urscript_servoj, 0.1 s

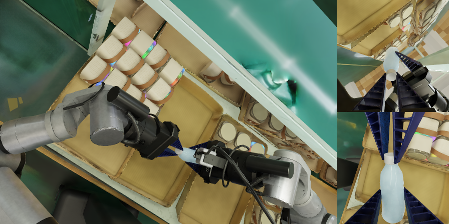R joints -68 -60 32 -127 -98 88 -102, 292 -59 298, 1 47 -88, 100 2 2, 43. L joints -38 58 -17 -125 108 64 -14, 291 1 335, 0 -85 -52, 76 -34 55, 21. Camera 211 297 1003, 24 -32 -92, 27 -88 38
servoj([-1.1830, -1.0526, 0.5649, -2.2098, -1.7063, 1.5372, -1.7741]) # right
rq_move(150) # right
servoj([-0.6688, 1.0072, -0.2956, -2.1760, 1.8776, 1.1255, -0.2515]) # left
rq_move(204) # left

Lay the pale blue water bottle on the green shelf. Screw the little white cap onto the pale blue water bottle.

servoj([-1.1802, -1.0544, 0.5637, -2.2105, -1.7065, 1.5342, -1.7769]) # right
rq_move(194) # right
servoj([-0.6848, 0.9705, -0.2759, -2.1652, 1.8514, 1.1821, 0.0908]) # left
rq_move(233) # left
